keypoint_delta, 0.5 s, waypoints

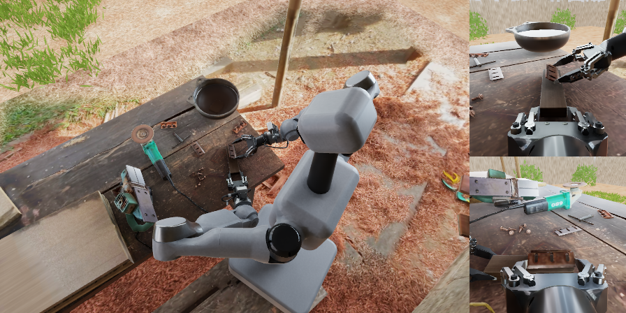R 0 1196 744, -90 40 -15, -17 -1 99, 83. L 6 1216 637, -14 40 90, 99 0 16, 46. Camera 1228, 0 86 51, 100 -1 0

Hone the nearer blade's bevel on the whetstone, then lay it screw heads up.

R512479515498495514497486470 L500500500455500493545500507
